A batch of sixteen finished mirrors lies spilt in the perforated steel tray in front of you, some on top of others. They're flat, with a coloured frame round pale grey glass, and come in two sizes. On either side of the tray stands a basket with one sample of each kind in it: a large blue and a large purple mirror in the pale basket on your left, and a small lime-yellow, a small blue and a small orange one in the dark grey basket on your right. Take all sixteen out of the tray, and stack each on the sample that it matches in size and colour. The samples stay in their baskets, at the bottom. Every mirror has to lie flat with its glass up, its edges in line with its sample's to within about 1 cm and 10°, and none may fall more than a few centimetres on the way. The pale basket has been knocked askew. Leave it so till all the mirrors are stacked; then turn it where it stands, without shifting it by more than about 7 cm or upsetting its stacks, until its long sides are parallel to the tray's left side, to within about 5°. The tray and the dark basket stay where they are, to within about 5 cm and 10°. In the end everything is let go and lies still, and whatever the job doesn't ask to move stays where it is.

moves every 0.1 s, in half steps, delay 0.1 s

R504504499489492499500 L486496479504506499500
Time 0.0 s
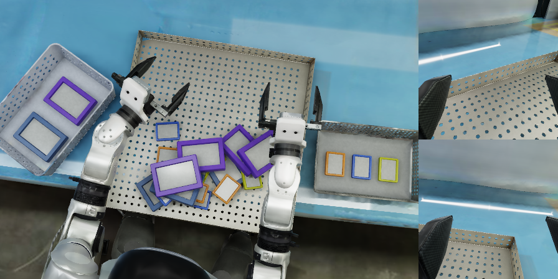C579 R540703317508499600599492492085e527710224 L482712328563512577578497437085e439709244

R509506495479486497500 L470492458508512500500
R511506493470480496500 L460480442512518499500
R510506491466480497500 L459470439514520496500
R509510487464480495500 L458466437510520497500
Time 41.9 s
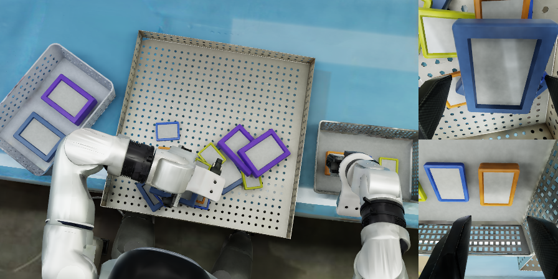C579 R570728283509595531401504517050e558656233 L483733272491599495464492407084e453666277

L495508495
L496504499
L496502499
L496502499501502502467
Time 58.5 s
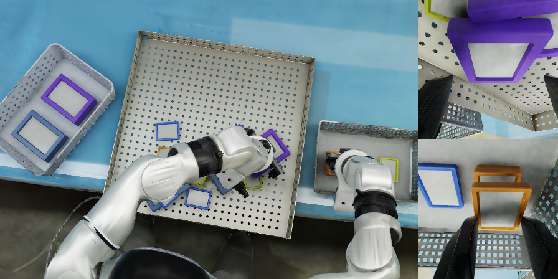C579 R569734285508595530401504515038e557660236 L531732286530593521443500583082e480667266

R501516504 L496524493
R503512503 L496518493
R502504501 L497512497
L498510494
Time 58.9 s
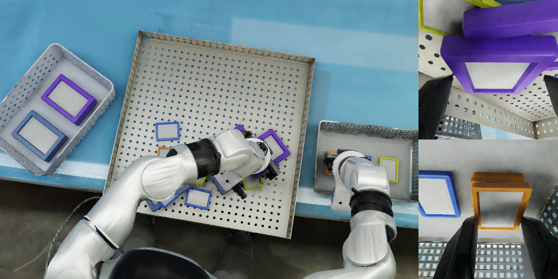C579 R569737285508595530401504515038e556662237 L530735286531593521444500583082e479669266

L498506494
L498506494
R502500499500500500514 L498506492496500501469
R502500499500500500514 L498506494496500501469
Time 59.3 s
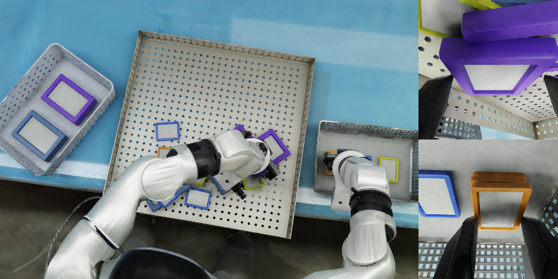C579 R569737285508595530401504515040e556662237 L530735286531593521444500583070e479669266

R500500500500500500510 L499504496498500501482
L499504496498500501487
L498504494498502501487
L499504496498500501487
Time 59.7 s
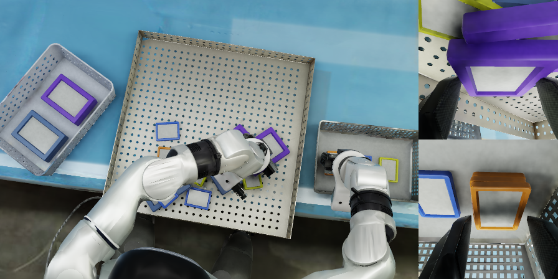C579 R569737285508595530401504515050e556662237 L530735286531593521443500582065e479669266

R500490500 L499496496
R500480500 L501488498
R500466500 L502472499
R498458499 L507460502
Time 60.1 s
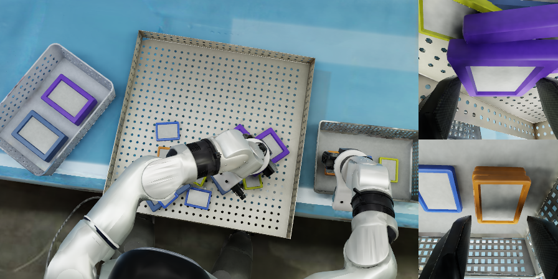C579 R569734286508595531401504515050e556660236 L530735285529594519444500583065e479668266

R497456497 L512452505
R497460495 L512454505
R495478495 L508466506
R495492497 L506480507
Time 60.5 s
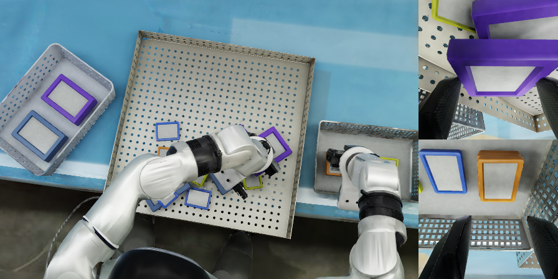C579 R569726285508595531401504516050e557657235 L531729285529594519444501583065e480665267

L503488505
L505488505
L507488504
L508488506
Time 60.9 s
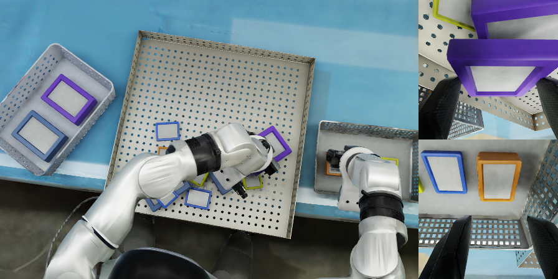C579 R569727285508595530401504515050e557656235 L530728285529594519444501583065e479665267

L505490505
L503494503
L502496501
hold
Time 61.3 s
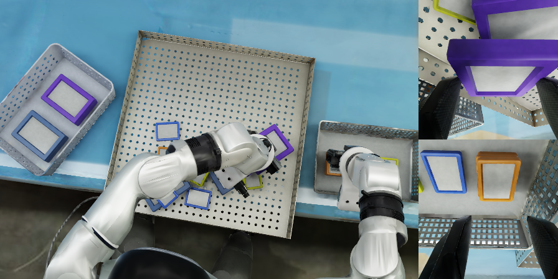C579 R569726285508595530401504515050e557656235 L531727286530593520444501583065e479664267

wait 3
R486484510501498502500 L480498518500492500490
R472470520503496503500 L462498535500482500490
R459460525503496505500 L445498542498474501490
R451462526503494505500 L441502536496472501490
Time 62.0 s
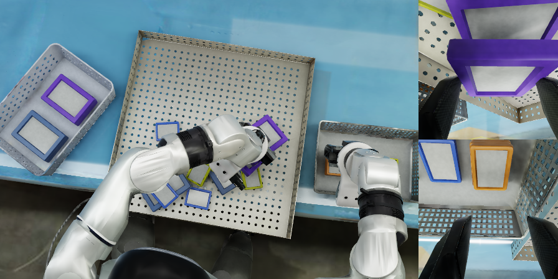C579 R566722288507594532401503513050e556654236 L525726293528593524436500577065e474663270

R443468528502492506500 L440500537496470501490
R437474529502492506500 L439500535498470501490
R434482530502492506500 L439498535498470501490
R436486530503492505500 L438496533499468498490
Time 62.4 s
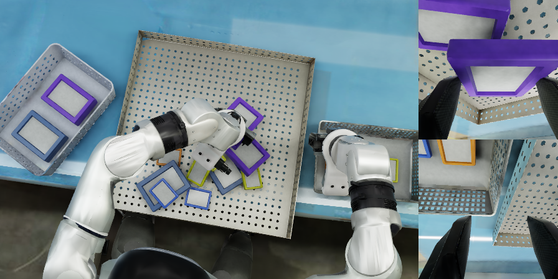C579 R555716294503594534400500508050e553652239 L513725302522593529421499562065e465663274

R433490528503490505508 L438496531499468498490
R431492529503490505508 L436496532499466498490
R429498529503492505509 L437494529499466498490
R429502529505494505505 L437492527501466498490
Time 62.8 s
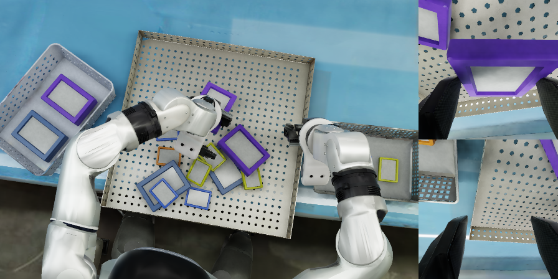C579 R543716298499594535400499502060e550652243 L500724310515593535410498543065e456663277

R431506527505494503507 L434492526504466499490
R430512525503494503505 L436492523504464499490
R431516521503496503507 L434492524504464499490
R433516522503498503505 L433490522503462497490
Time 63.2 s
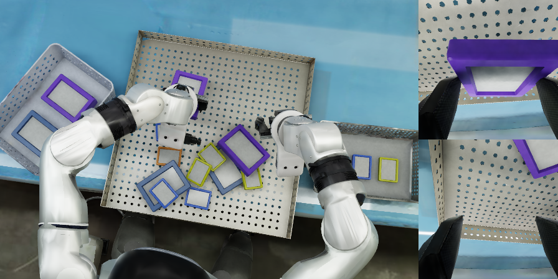C579 R531718302497593536400498497068e545653248 L487722317506591540402497521065e447662277

R433516520503500503506 L431490521505462497490
R430516517502500501500 L432488518508462498490
R434514516 L432488518508462498490
R433514514502500501500 L432488516508462498490
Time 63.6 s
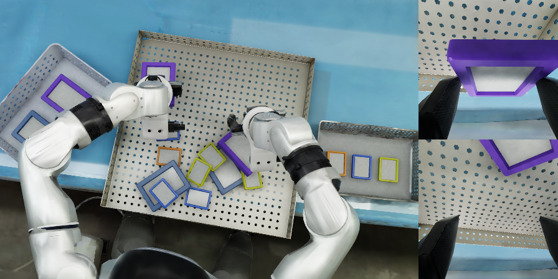C579 R518721305497593537400499494074e540656252 L473719322495589545400497496065e438662275

R433514512 L427490513508460498490e459510486
R434512509 L426490511510460497490e461512486
R431512506502504501500 L428490511510460499490
R431510504 L428488511512460499490
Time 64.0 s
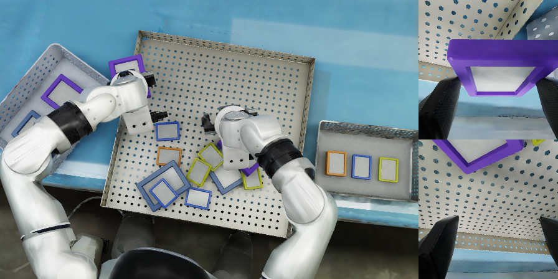C579 R506724306496593537400499493074e533659256 L458717325483587546405498470065e431662273

R430510502502506499500 L424494504510460499490
R434510501502506499500 L423498500510460499490
R435510499502506499500e461526508 L424504495511458501490
R437510496502508499500 L427510491509460502490
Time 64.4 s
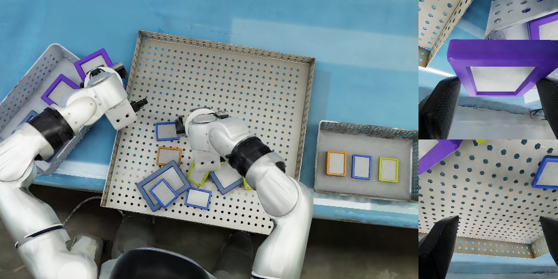C579 R493727305498593538400501494074e525662258 L442717325470584545416499446065e426662270

R458504499502506501500 L452506492506474500490
R465502501504506501500 L460510490504478501490
R466508497502506499500 L461514488505478503490
R461510494 L459518486503476503490
